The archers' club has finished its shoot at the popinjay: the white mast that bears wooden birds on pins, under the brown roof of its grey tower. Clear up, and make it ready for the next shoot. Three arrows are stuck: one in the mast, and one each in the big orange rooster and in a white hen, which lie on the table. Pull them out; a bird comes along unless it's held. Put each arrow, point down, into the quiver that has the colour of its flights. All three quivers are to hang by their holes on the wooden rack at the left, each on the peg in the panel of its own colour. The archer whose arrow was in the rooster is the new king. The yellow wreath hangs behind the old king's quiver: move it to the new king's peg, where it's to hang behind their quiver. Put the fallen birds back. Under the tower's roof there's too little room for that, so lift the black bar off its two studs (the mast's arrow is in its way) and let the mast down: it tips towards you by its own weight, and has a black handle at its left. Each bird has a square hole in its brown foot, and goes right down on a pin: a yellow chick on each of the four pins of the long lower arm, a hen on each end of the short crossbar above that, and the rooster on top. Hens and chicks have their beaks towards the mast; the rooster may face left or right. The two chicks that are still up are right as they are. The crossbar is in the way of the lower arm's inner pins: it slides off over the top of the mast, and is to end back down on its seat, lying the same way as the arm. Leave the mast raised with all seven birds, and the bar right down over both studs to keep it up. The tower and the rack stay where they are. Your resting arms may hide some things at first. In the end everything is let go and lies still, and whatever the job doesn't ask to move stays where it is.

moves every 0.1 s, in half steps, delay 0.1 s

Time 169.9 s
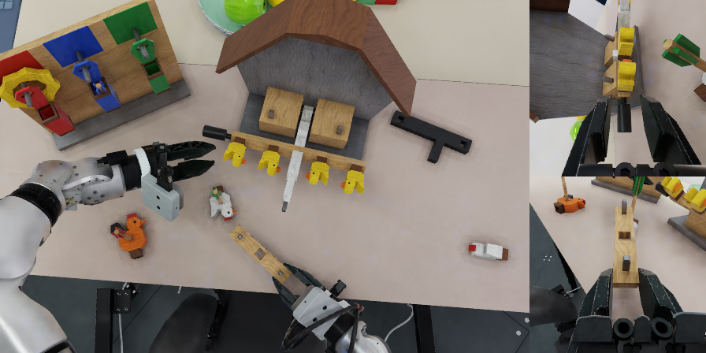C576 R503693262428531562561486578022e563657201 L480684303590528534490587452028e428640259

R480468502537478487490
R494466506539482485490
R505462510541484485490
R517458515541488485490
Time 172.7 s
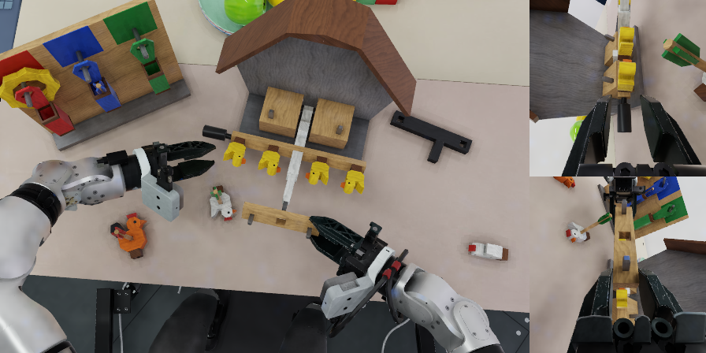C576 R514671277423530556510419557022e567644211 L480684303590528534490587452028e428640259

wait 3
R500502502
R502502504500500502490
R502506504
R502506504
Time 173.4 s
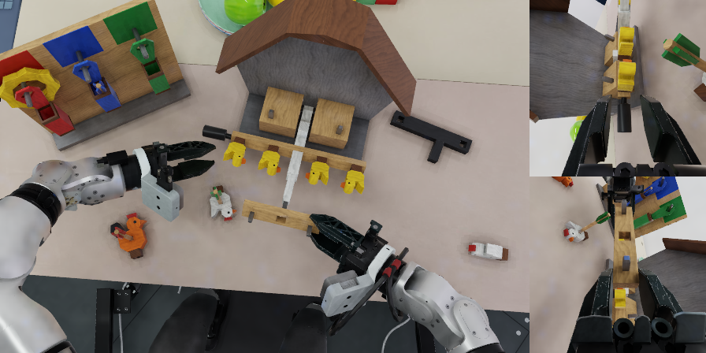C576 R514671278423529556511419557022e567645211 L480684303590528534490587452028e428640259

R502506504
R502508504
R502508506
R500508504
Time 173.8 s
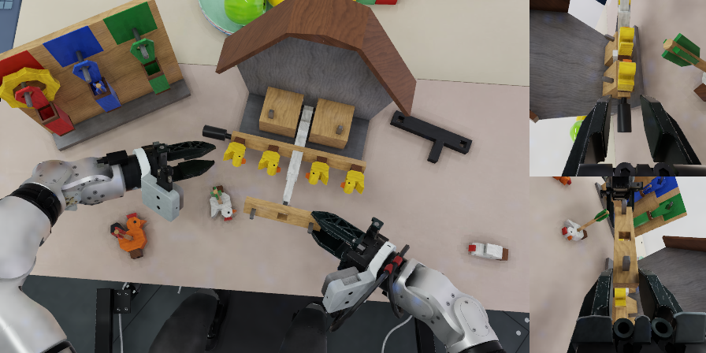C576 R514671279423529556511419557022e566646212 L480684303590528534490587452028e428640259

R500508504
R502508504
R502508506
R502508504
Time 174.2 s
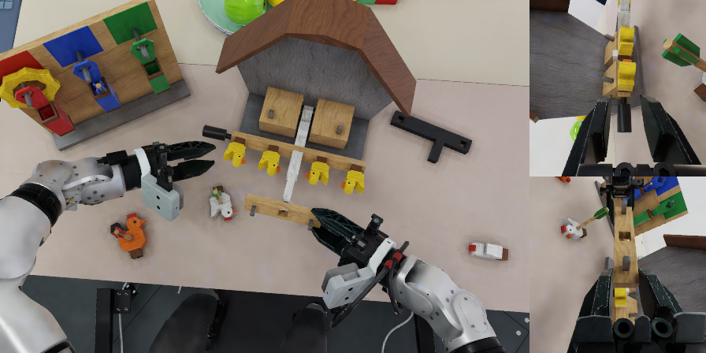C576 R515672280423529556511419557022e566648212 L480684303590528534490587452028e428640259

R500508504
R500508504
R500506506
R502508504
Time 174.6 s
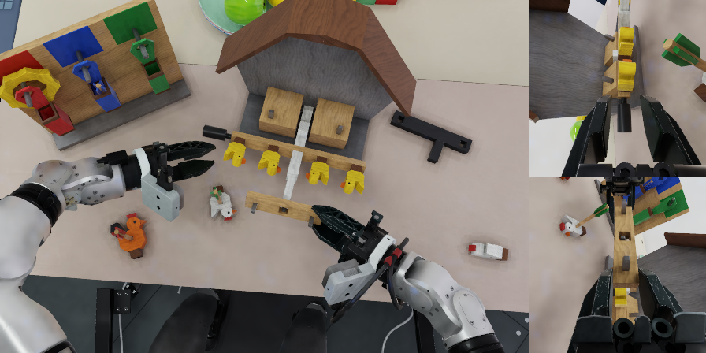C576 R515673281422529556511419557022e566649213 L480684303590528534490587452028e428640259

R502508504
R502508504
R500506506
R500506506
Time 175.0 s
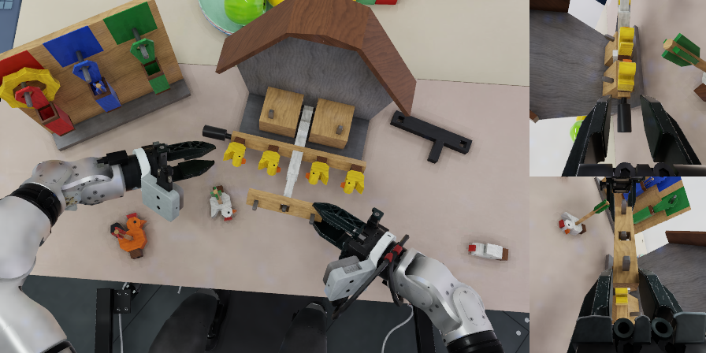C576 R515674282422529556511419557022e566651214 L480684303590528534490587452028e428640259

R500506504
R502506504
R500504502
hold
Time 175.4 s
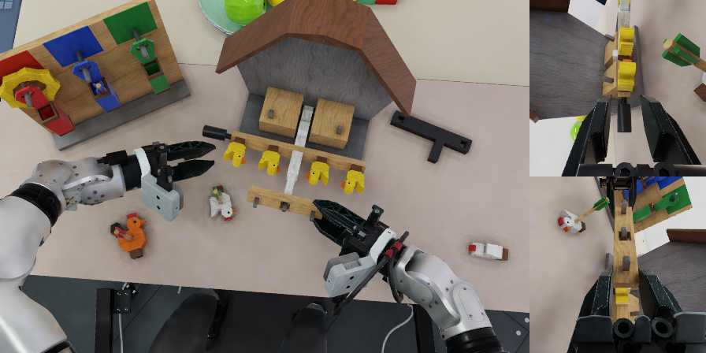C576 R515675283423529556511419557022e566652215 L480684303590528534490587452028e428640259

hold
hold
hold
R500506506 L494496498494494496500
R503510514 L488490495489486493500
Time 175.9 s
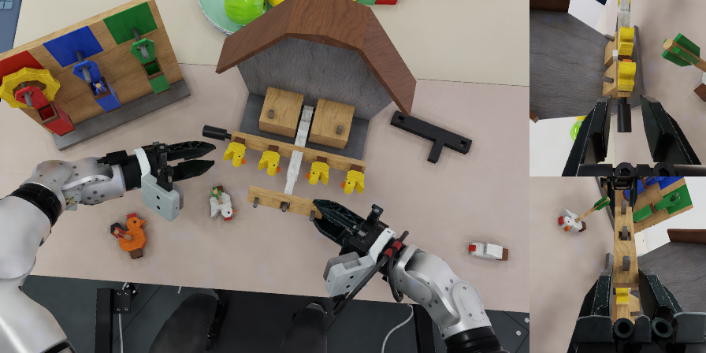C576 R515675283422529556511419557022e565653215 L480684303590528534491587452028e427639258

R505512518 L479482492481476489500
R505514518 L477480488477470488500
R505514518 L477482484473466486500
R507514517 L478484480471466484500
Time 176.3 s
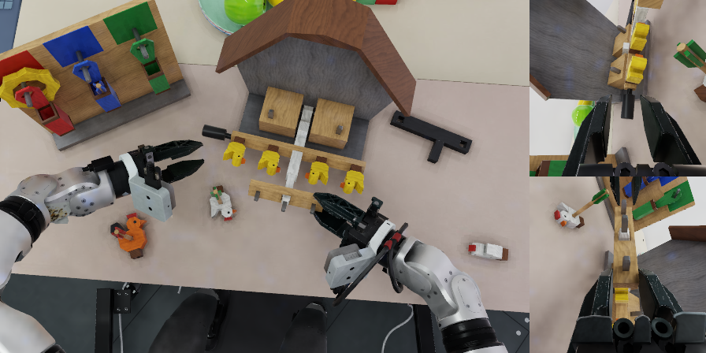C576 R516677287422529556511419557022e564655218 L475680302584526547506582443028e422635254

R507514517 L482490471469468484500
R507514517 L483494467467470482500
R505514518500502500490 L491504459463474483500
R505514516 L496510450461476483500
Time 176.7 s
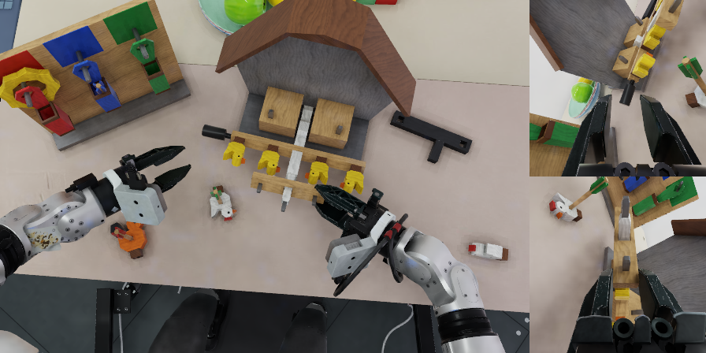C576 R517679290422529556511419557022e563658221 L471677297576527559526570433028e416631247

R505512514 L504516448460480481500
R505508512 L508520445460482481500
R502504506500500500514 L516524449460482479500
R500502502500500500511 L518526450460482477500
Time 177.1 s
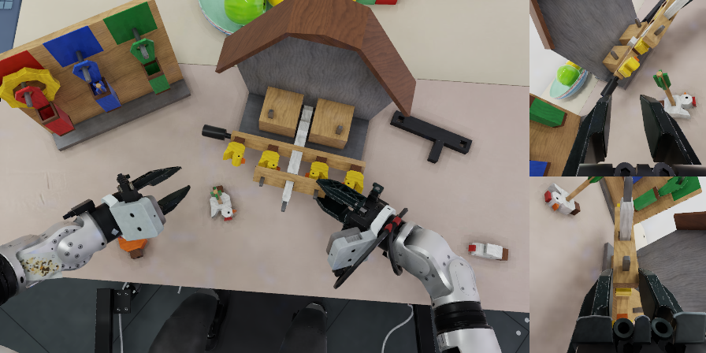C576 R517681292423529556511419557023e562659222 L472679289572532562542551425028e414631242

R511496491500500500510 L523530458460482477500e496520500
R525492482 L523532464460480479500e498522506
R532488478 L522526478469482482500
R531480482 L521516488475486484500
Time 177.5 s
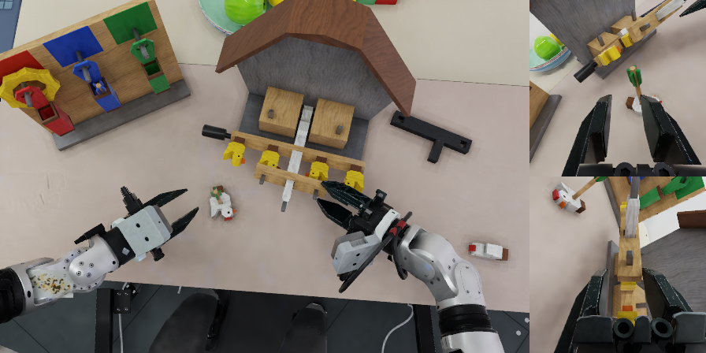C576 R520681289423531556510419558032e563658221 L476684282568537563557527422028e413633243

R525482486 L515518491479488488500
R521484488 L511514491483490489500
R514488495 L511514491485492491500
R508490499 L512516493483492491500
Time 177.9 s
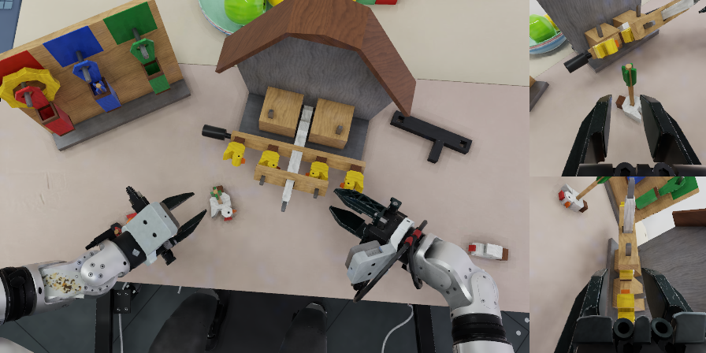C576 R524680287422530555510419558032e564656219 L477687281565540564564516425028e415635245

R504492502 L514516493483492491500
R504492504 L512516493483490491500
R502492502 L508514493485492491500
R502494502 L508510493489496493500
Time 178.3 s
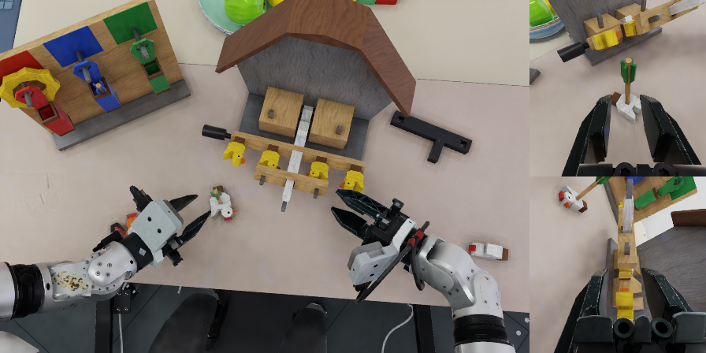C576 R524679287422530556510419558032e564656219 L479689281563544564569507428028e416636247

R502494502 L506504494496500496500
L508502493
L505502492
L505502492
